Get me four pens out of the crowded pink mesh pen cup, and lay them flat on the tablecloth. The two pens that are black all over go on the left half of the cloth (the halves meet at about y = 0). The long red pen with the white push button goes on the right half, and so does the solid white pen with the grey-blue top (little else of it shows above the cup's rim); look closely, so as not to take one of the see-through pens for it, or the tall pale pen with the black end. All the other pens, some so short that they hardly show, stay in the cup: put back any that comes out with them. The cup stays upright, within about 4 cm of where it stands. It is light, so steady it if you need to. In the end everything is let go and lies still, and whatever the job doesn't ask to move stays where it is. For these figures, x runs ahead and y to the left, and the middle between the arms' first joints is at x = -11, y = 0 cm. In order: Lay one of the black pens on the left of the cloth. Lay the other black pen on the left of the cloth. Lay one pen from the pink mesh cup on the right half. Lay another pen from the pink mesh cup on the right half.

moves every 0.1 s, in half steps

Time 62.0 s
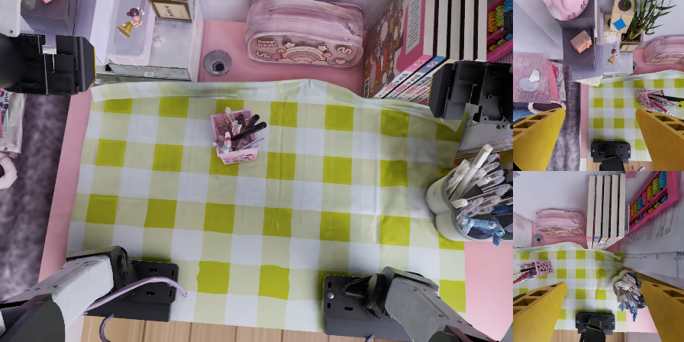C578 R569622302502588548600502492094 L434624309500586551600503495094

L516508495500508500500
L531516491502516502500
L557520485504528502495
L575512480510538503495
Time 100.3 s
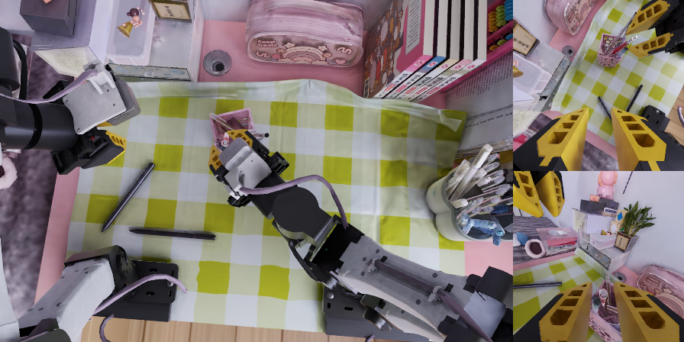C578 R485657295435514575572479566027 L448648293546586524546501411029

R502518502
R502518502
R500512500
R500504498
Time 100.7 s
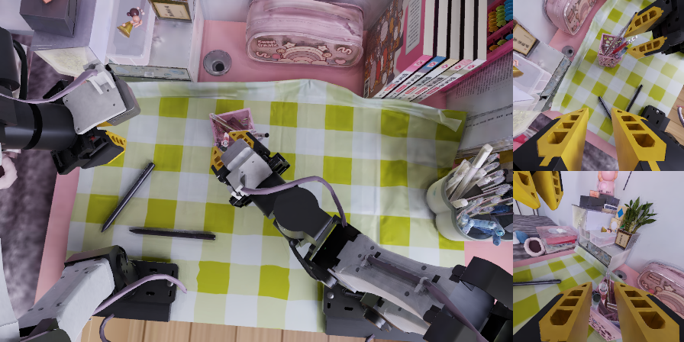C578 R485660295435515575572479566027 L448648293546586524546501411029

hold
hold
R498498500500500500480
R498498500500500500480
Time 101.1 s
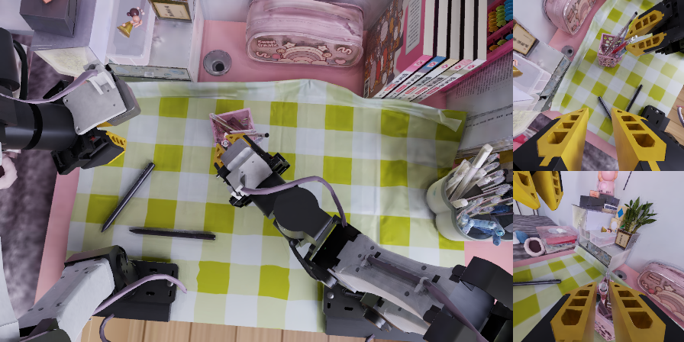C578 R485660295435515575572479566011 L448648293546586524546500411029

R498498500500500500492
R498498500
R498498500
hold
R494464497502500504500
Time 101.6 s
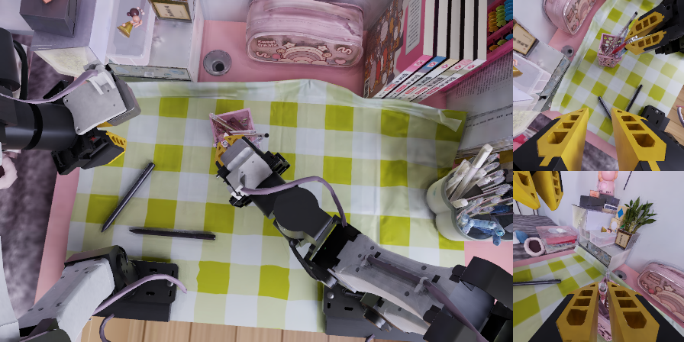C578 R485660295435515575572479566008 L448649293546586524546500411029

R487428493507500507500
R491402485507502509500
R492382481509502513500
R500374478509502515500
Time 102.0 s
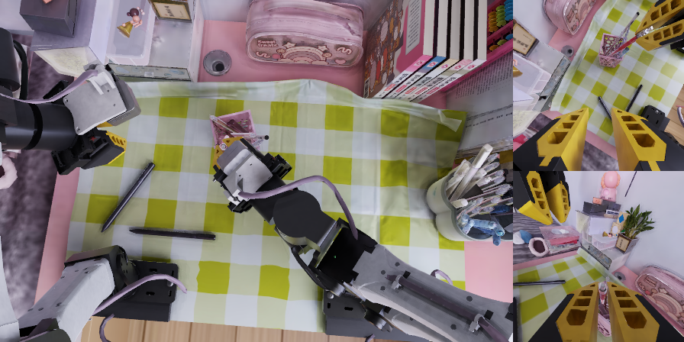C578 R485653292435517574570478568008 L448649293546586524546500411029

R504374478509504515500
R506374475507504513500
R508376475505504514500
R508404481503506510500
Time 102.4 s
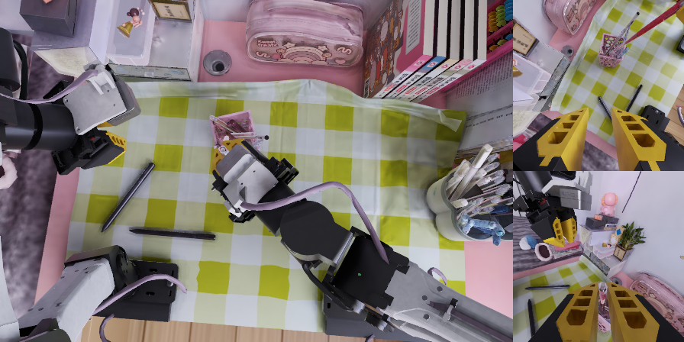C578 R486637286434516573570477568008 L448649293546586524546500411029

R507434487501504506500
R506462495498504504500
R502468500499504508500
R500462500501504512500
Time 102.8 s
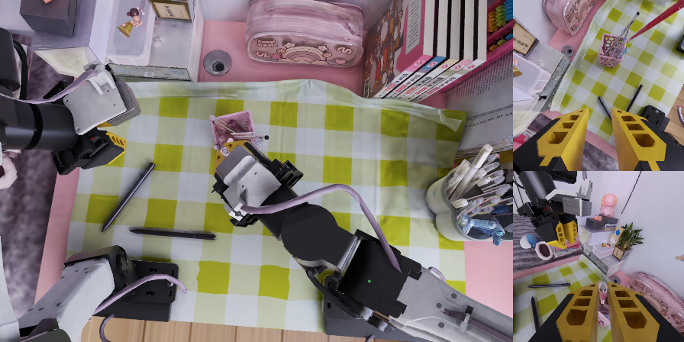C578 R487636285435519573570476568008 L448649293546586524546500411029

R498460500503504512500
R498460500503504512500
R498462500503502512500
R500468500501502510500
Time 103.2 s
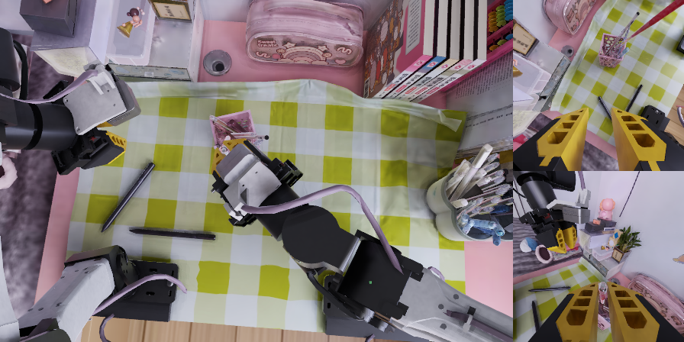C578 R487633285435516574571478567008 L448649293546586524546500411029

R500482500501502506500
R500490500
hold
hold
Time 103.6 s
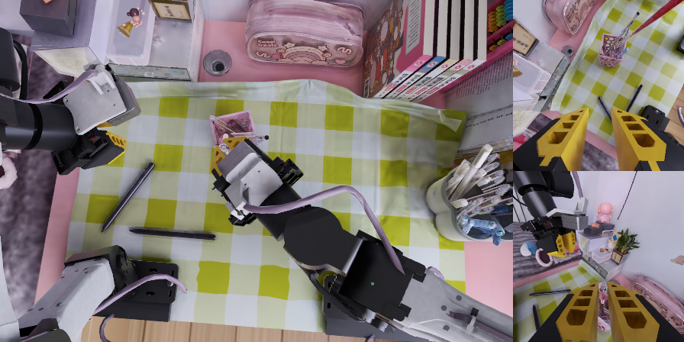C578 R487631285435515575572479566008 L448649293546586524546500411029

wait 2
R509484493494500495500
R521466486485502489500
R543460482477506488500
R557462483471508490500
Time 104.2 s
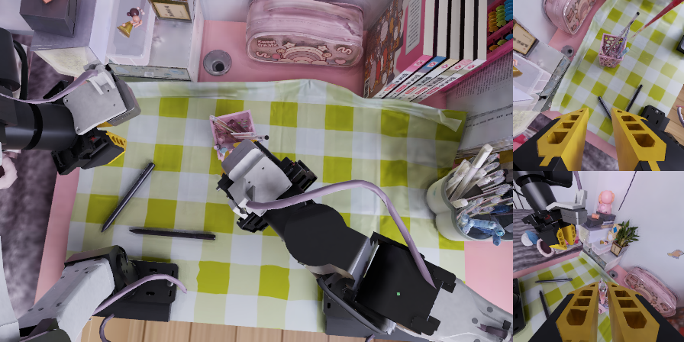C578 R492629283439530573570478568008 L448649293546586524546500411029

R565494490467510487500
R566516496463510487500
R563540505461510485500
R557550505459506486500
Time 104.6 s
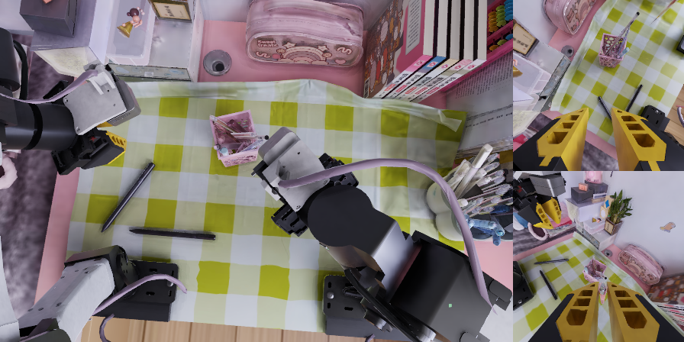C578 R505632283451552570574482565008 L448649293546586524546500411029

R532536501471500492500
R528542500471498492500
R532558501465498485500
R526552504471498486500
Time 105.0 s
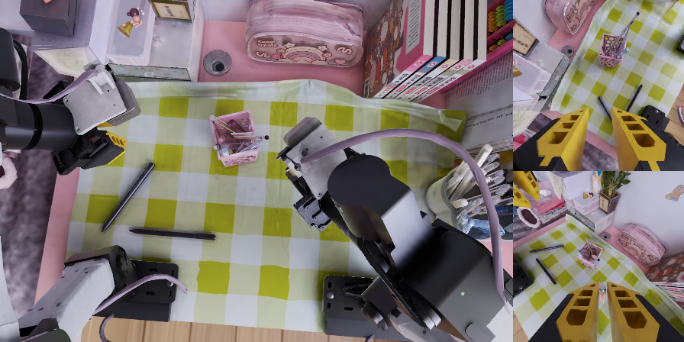C578 R513638284458566563577489563008 L448649293546586524546500411029

R523554506471496484500
R531560505466496481500
R522548504473496484500
R520550504471494484500
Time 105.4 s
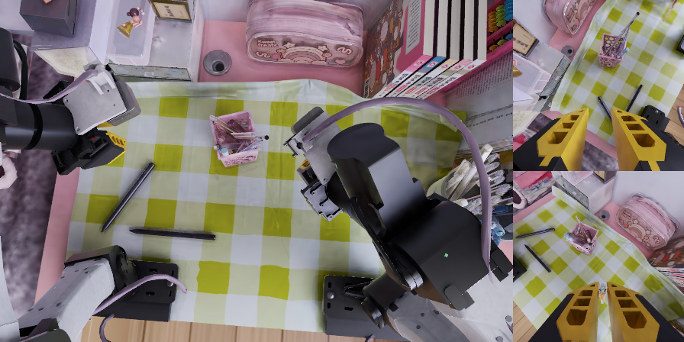C578 R518646285466578553578491562008 L448649293546586524546500411029

R527556506466496483500
R533566509462500479500
R531572509460500477500
R529576510458500478500
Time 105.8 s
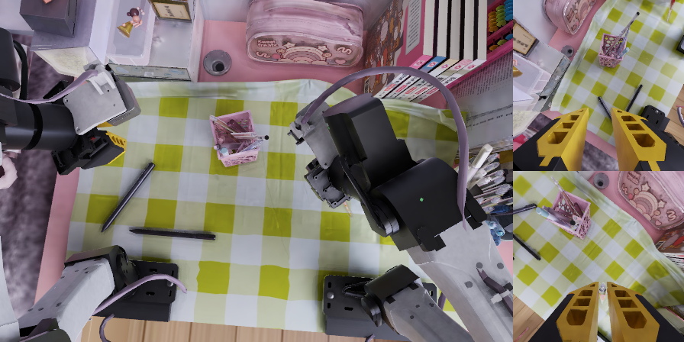C578 R524658287480592535579494561008 L448649293546586524546500411029

R529576510458502478500
R525576512458502480500
R523578510456502478500
R521578508458504478500
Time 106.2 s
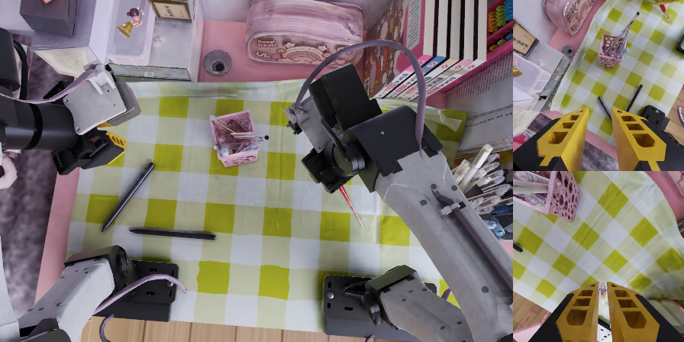C578 R527670290493599512580498560008 L448649293546586524546500411029

R519578508460504475500
R516574503468504481500
R516572501475506486500
R510568501485504491500
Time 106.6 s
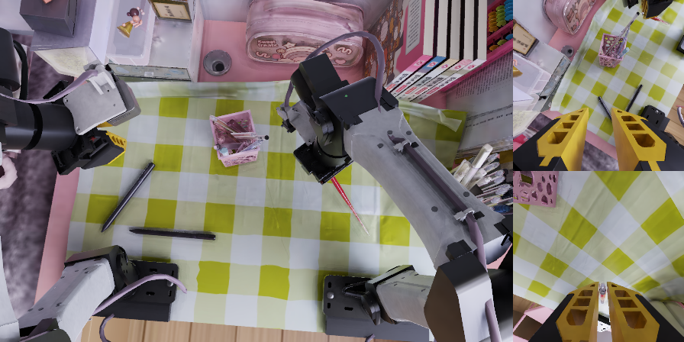C578 R527681292502600498580500560008 L448649293546586524546500411029

R505570506490504495500
R509556493490504495500
R513560483488504495500
R512562481488502495500
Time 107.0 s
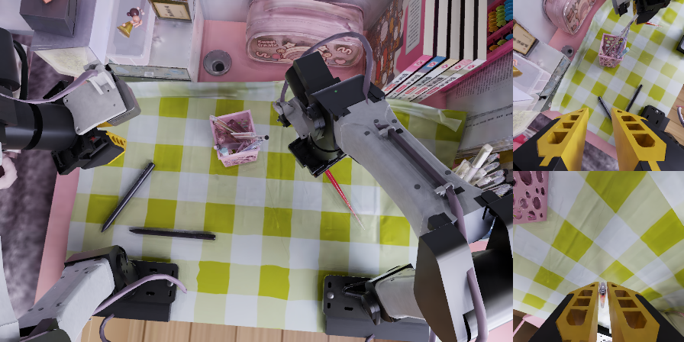C578 R526685295502600499581499558009 L448649293546586524546500411029

R510566479488502495500
R512556475486500495500
R516552473486500495500
R516550473486500495500
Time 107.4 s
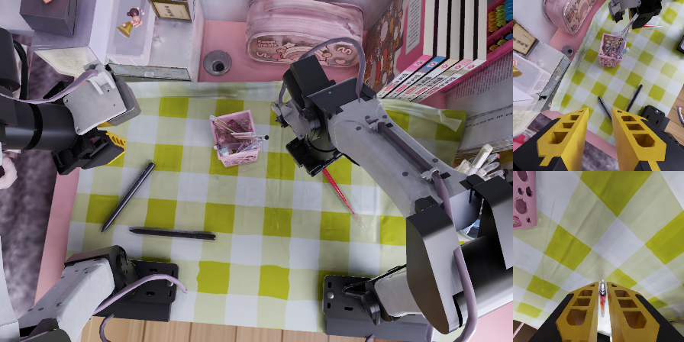C578 R525691296502600499581499558009 L448649293546586524546500411029

R514550473488500495500
R514548471488500495500
R516548471488500495500
R518548470486500495500
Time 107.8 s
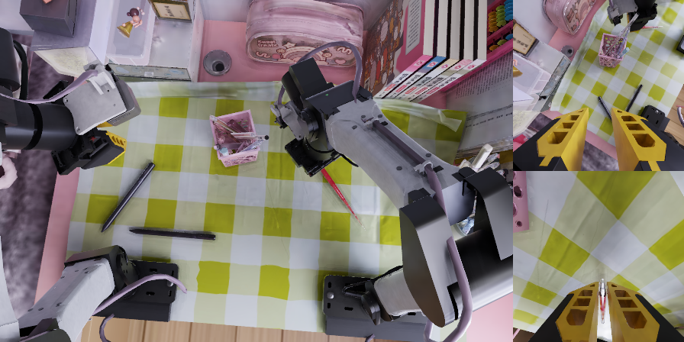C578 R525694297502600500582498558008 L448649293546586524546500411029

R517544468486500495500
R517536468486500495500
R515532469488500497500
R515530469488500497500
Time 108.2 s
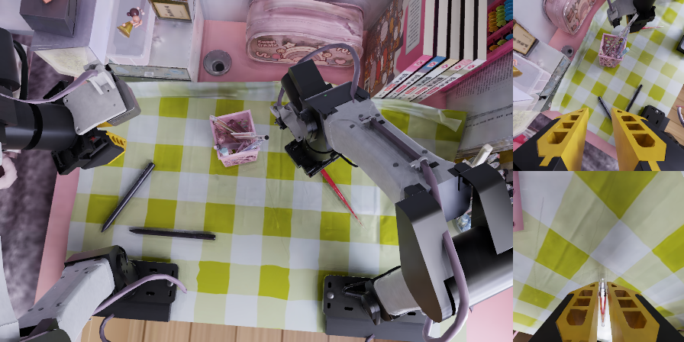C578 R525695297503600499582498558008 L448649293546586524546500411029

R515530469488500497500
R515530469488500497500
R512524475490500497500
R507514487494500499500
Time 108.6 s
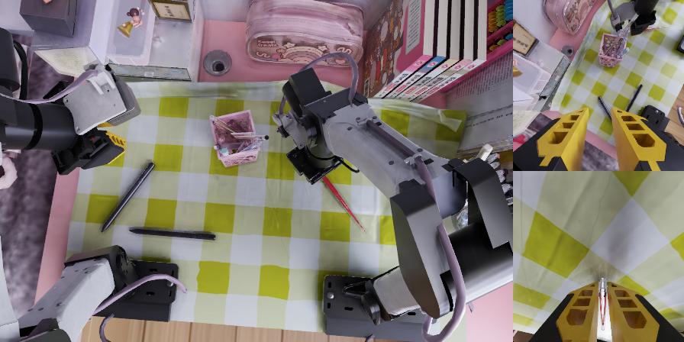C578 R527698293505600495582499558008 L448649292546586524546500411029

R504506496
hold
hold
R502502498498500500522
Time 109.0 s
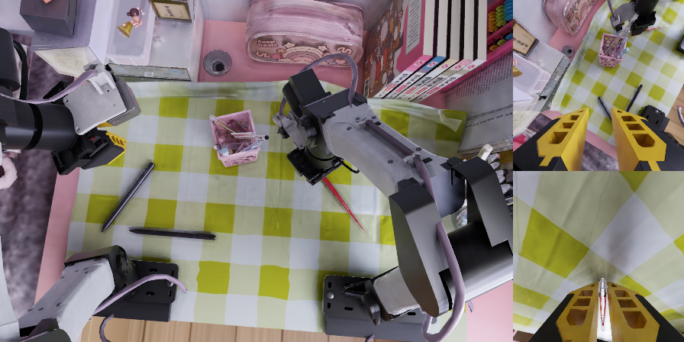C578 R527699293505600494582499558012 L448649292546586524546500411029

R502500500498500500522
R500498500500500500513
hold
hold
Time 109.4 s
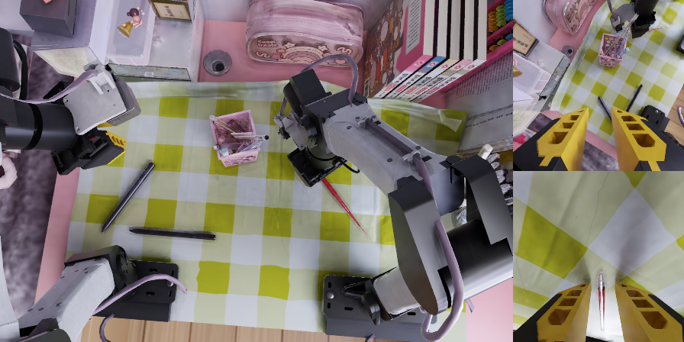C578 R527699293505600494582500558029 L448649292546586524546500411029

hold
R496476502506500505500
R496456502513500509500
R490424505523498516506
R485402507534498523506
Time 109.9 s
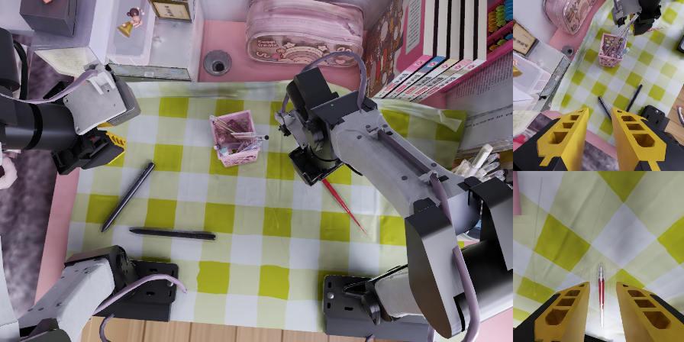C578 R527695294502600499582499558032 L448649292546586524546500411029

R478392506538498527516
R476392502536500527514
R470394501536500527517
R464396499534500527511
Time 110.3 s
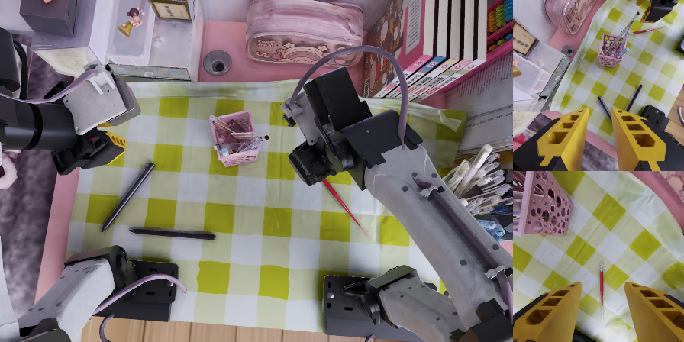C578 R524675296487596524582497558056 L448649292546586524546500411029

R456394500537500529506
R448392500537500529500
R438386503541500531500
R433382510543502532500
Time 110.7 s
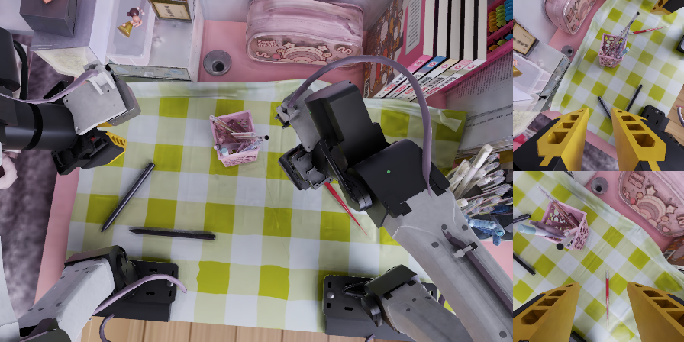C578 R517661294474588540580496560059 L448649292546586524546500411029

R429378510545504534500
R428380508545506534500
R426394500541508531500
R427408496539510529500
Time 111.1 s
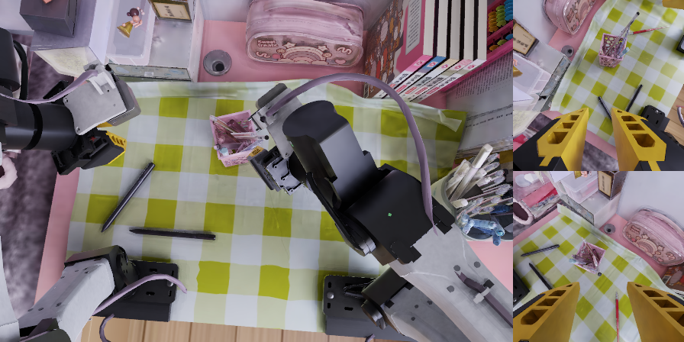C578 R503648294459572557578496562059 L448649292546586524546500411029

R446428499530512523500
R449456494530514523500
R443482489532514525500
R454500484524512518500
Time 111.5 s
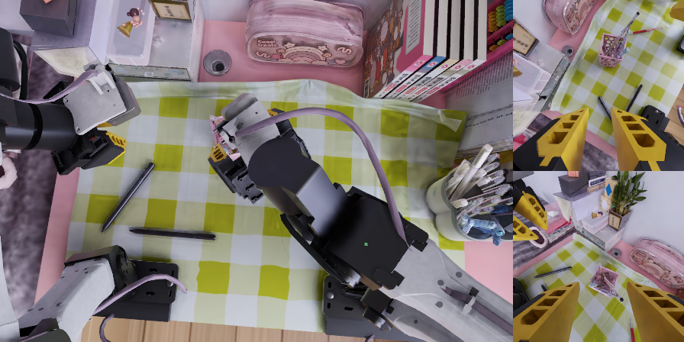C578 R491641292450554568579495562059 L448649292546586524546500411029

R473530486521514514500
R477536494524514518500
R483546491519510512500
R494548499512510505500
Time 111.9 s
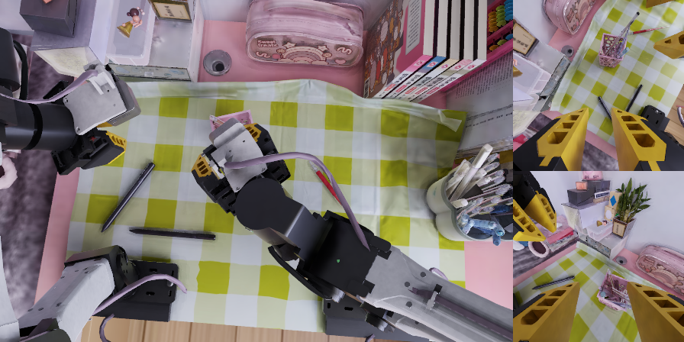C578 R485647291447540575580496559059 L448649292546586524546500411029

R498540504508508503500
R500536504506506501500
R502524502504504502500
R500520502
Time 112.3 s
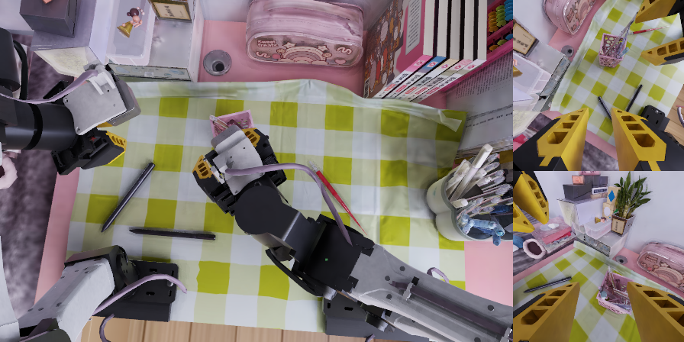C578 R485653292448537577582496557059 L448649292546586524546500411029

R500514502
R500516502
R502514502
R500512502
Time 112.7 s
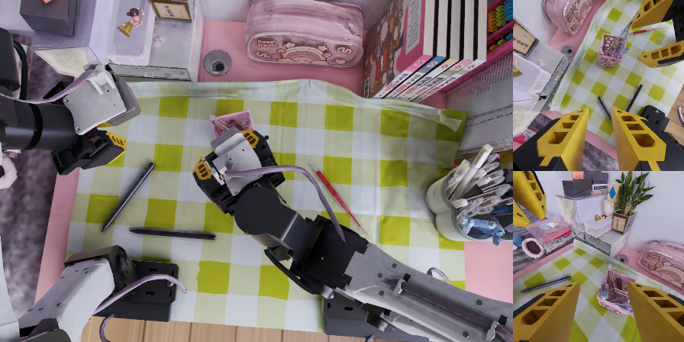C578 R484656292448536577582495558059 L448649292546586524546500411029

R500512502
R500510500
R500508500
hold
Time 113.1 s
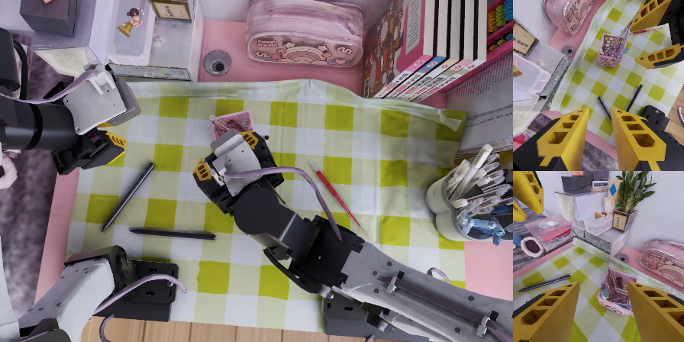C578 R484657292448537577582495558059 L448649292546586524546500411029

hold
hold
hold
R502514504504502500468
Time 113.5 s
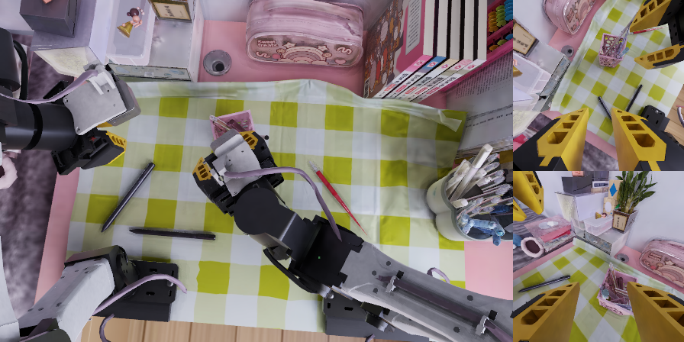C578 R484657292447535577582496558051 L448649292546586524546500411029

R503526506506502497468
R504530504503502494485
R506530503503502494500
R505518506
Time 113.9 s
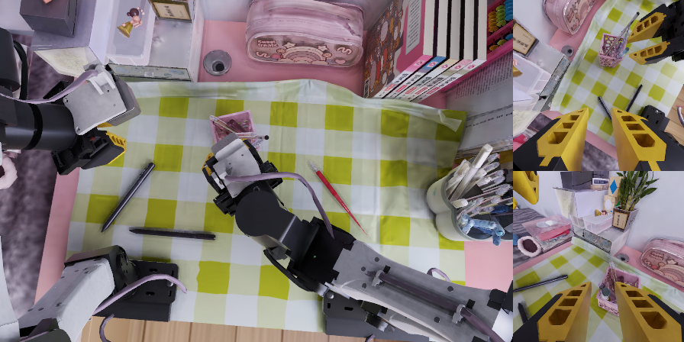C578 R484662293448534578582494557028 L448649292546586524546500411029

R505522506
R505518506
R505516506
R505514508
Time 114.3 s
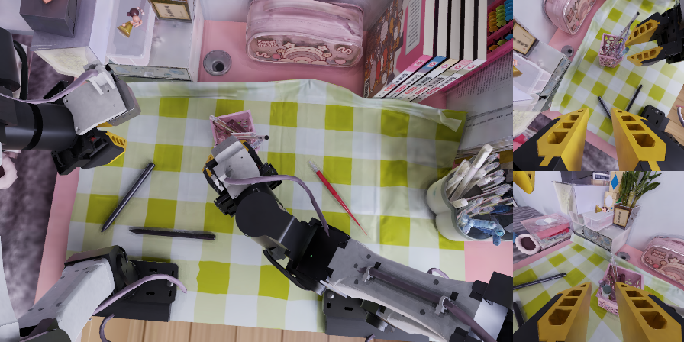C578 R484664293448534578581493558028 L448649292546586524546500411029

R505516508
R505516508
R505510506
R505504506
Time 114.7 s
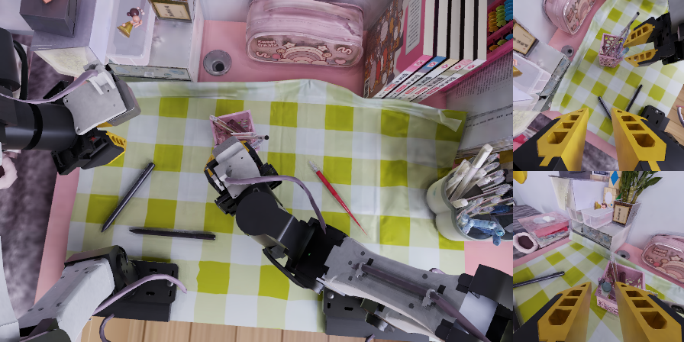C578 R484667293448534579582492557028 L448649292546586524546500411029

R502500504
R502500504
hold
R502500504
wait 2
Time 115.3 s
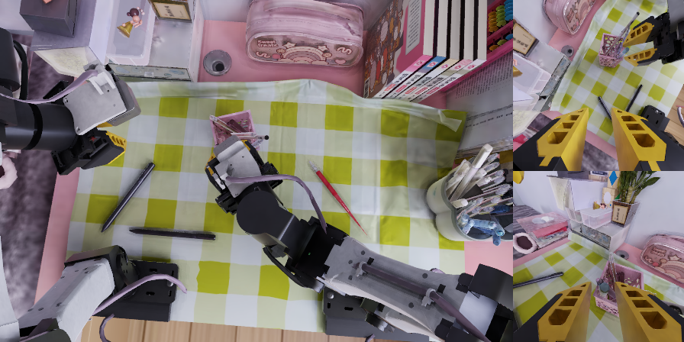C578 R484667294449534579582492557028 L448649292546586524546500411029

hold
hold
R498500500500500500478
R498500500500500500478
R498500500500500500492
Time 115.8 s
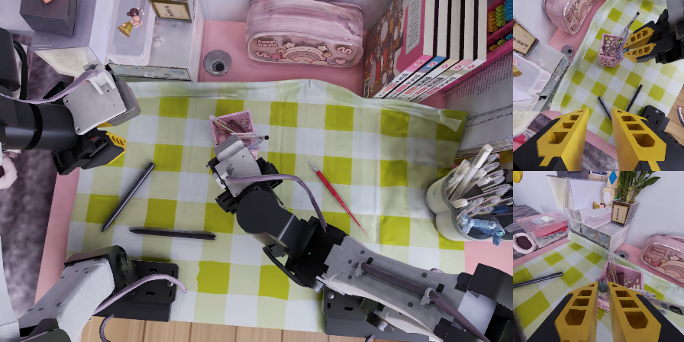C578 R484667294449534579582492556010 L448649292546586524546500411029

hold
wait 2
R492462497502500504500
R484428495507500509500
R485402493507502509500
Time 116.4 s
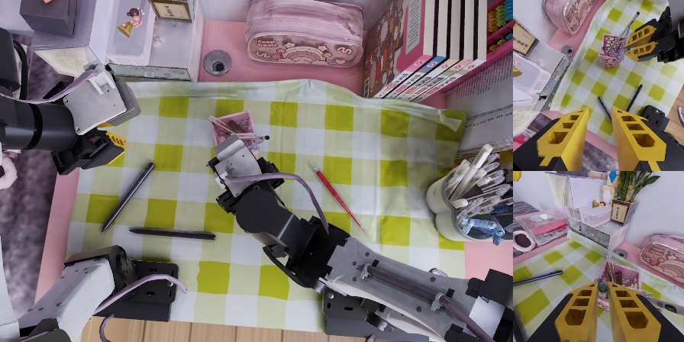C578 R485665293450536579582491556010 L448649292546586524546500411029

R487380493509502513500
R491368491509502515500
R493368489507502515500
R495370488507502515500
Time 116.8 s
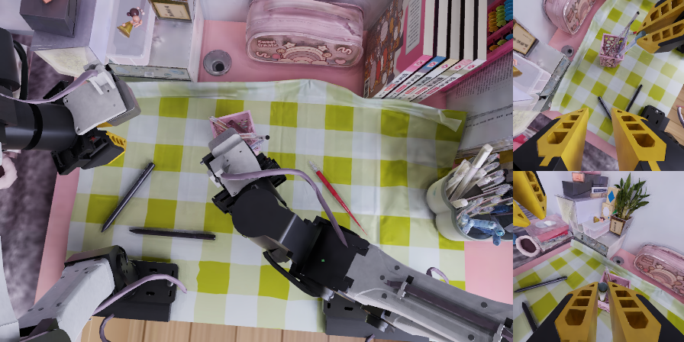C578 R485652292450536579582489557010 L448649292546586524546500411029

R495372488506502518500
R499402490503502512500
R501432492499502506500
R501456494499502506500
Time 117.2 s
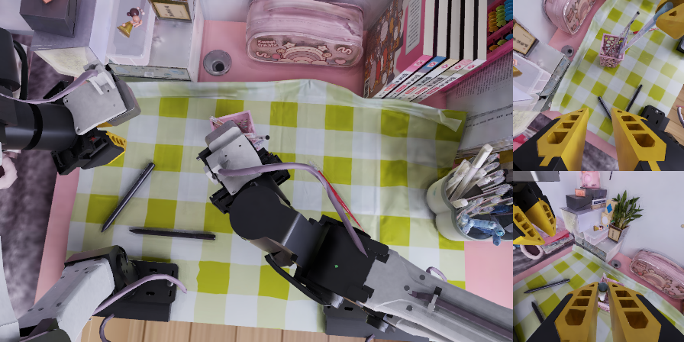C578 R486643291451538578582489557010 L448649292546586524546500411029

R497458494501502510500
R496456496503502514500
R496456496503502514500
R496456496503502512500
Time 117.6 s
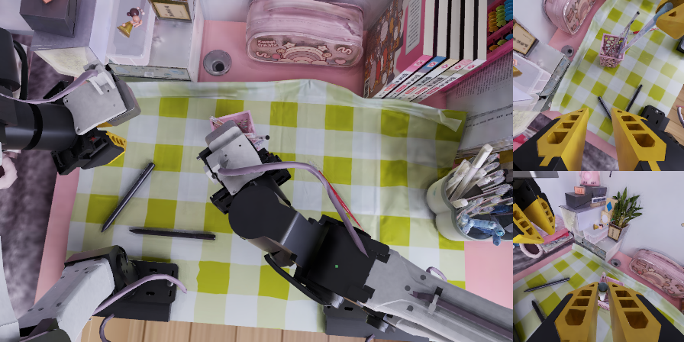C578 R486644291451538578582489557010 L448649292546586524546500411029

R494456497503502512500
R496464496503502510500
R500480498503502506500
R502494500
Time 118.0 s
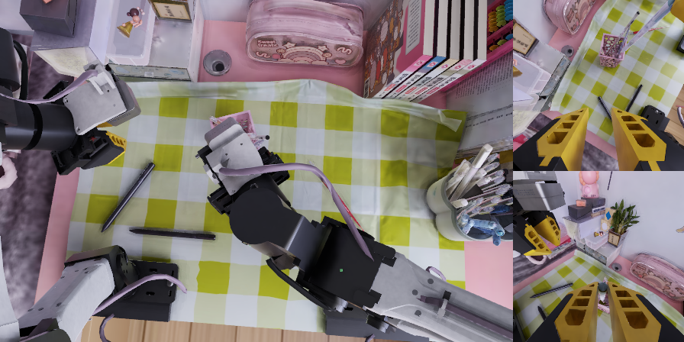C578 R485638290450534579583492556010 L448649292546586524546500411029

hold
hold
hold
R512494501492500497500
R524488504485500491500
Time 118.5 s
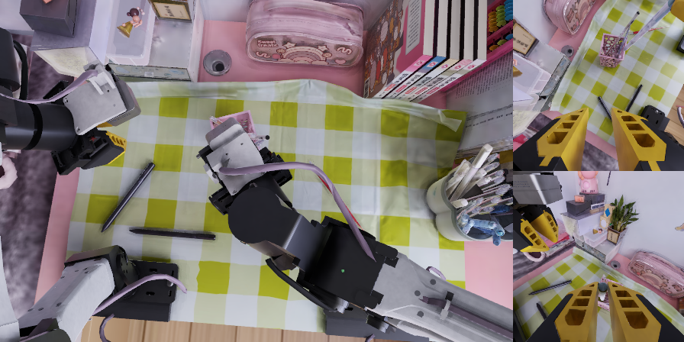C578 R487639290452539578582490556010 L448649292546586524546500411029

R541494512475498488500
R554506521467500489500
R558526521461498485500
R552536518459494486500
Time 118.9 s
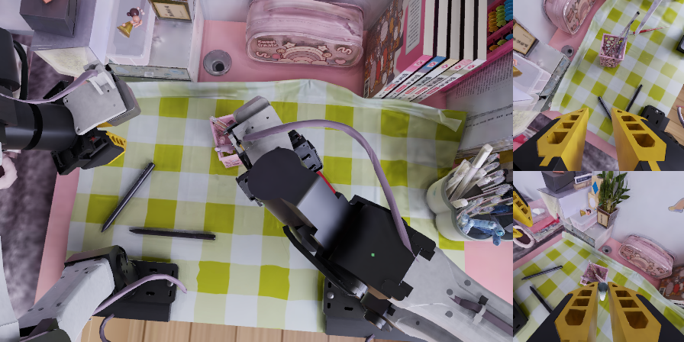C578 R497640293460555573584489554010 L448649292546586524546500411029

R548544516458492484500
R544554516456490482500
R543562514456488480500
R543562514456488480500
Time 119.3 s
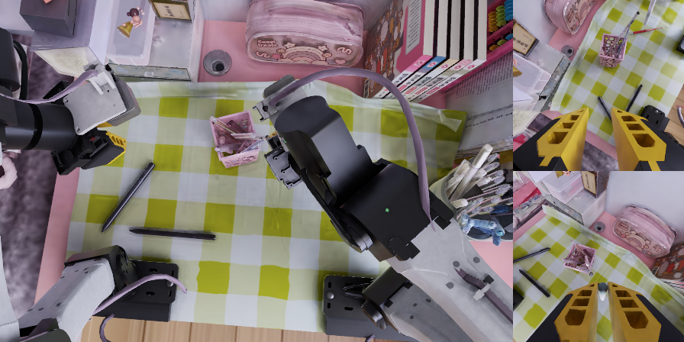C578 R508647296471576559585492552010 L448649292546586524546500411029

R541562514456488480500
R542562516456488480500
R542566516456488482500
R544568516458490482500
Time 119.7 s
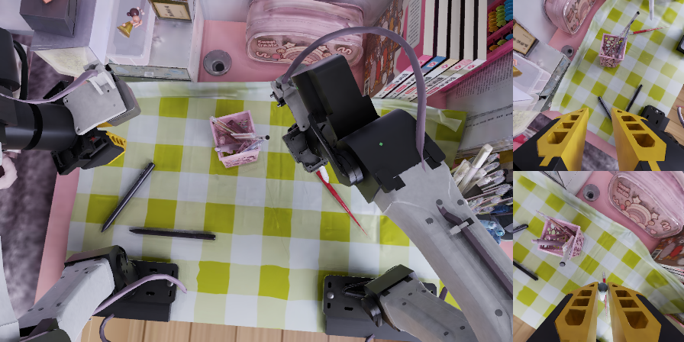C578 R518658299484592535584494554010 L448649292546586524546500411029

R543572514458490480500
R543572514456490480500
R541576512456492480500
R541578512456494480500
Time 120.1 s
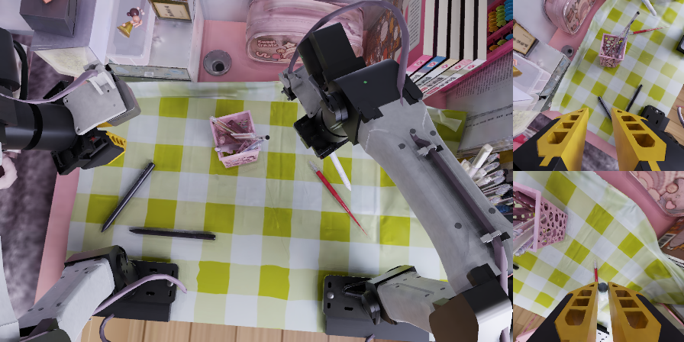C578 R526669302497599512583496556010 L448649292546586524546500411029

R537584509456494480500
R537586509456496478500
R532586503458496478500
R528582502462498477500
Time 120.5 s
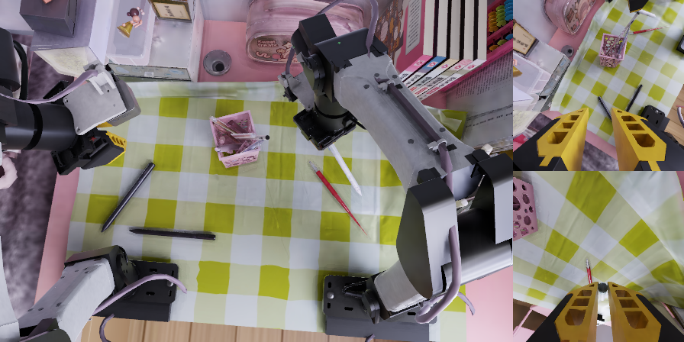C578 R529682304509599489582499557010 L448649292546586524546500411029

R522558498473498484500
R516552499481498492500
R512546497488500495500
R512550497490500497500
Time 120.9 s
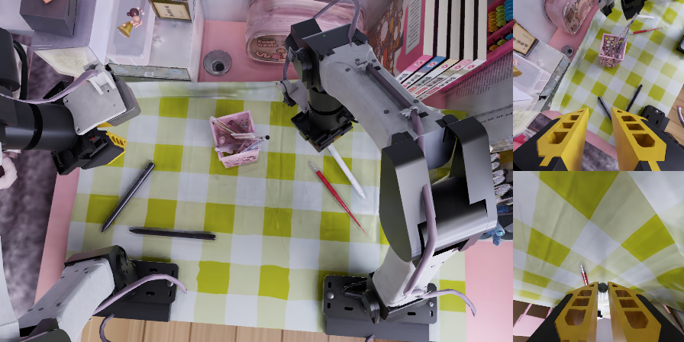C578 R531688304515597481582499558010 L448649292546586524546500411029

R512546495490500497500
R511542493490500499500
R511542489490500499500
R509542489490500499500
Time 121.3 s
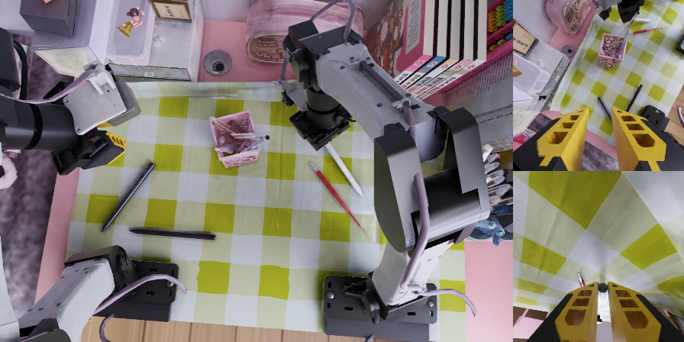C578 R530692305515597482582498558010 L448649292546586524546500411029

R511544485490500499500
R513546483488500499500
R513546483488500499500
R512546481488500499500
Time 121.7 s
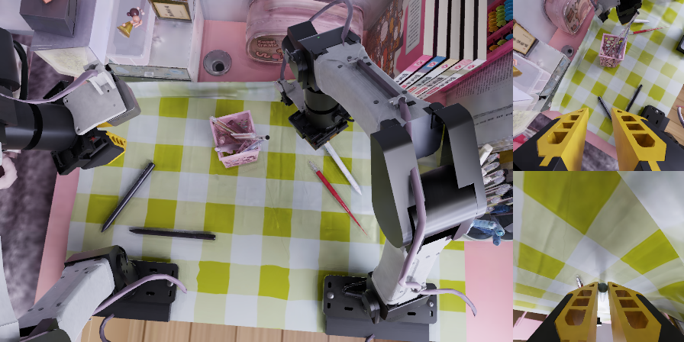C578 R530694306515597482582498558010 L448649292546586524546500411029

R512540481488500499500
R512536479488500499500
R512536479488500499500
R514536479488500499500
R514534479488500499500
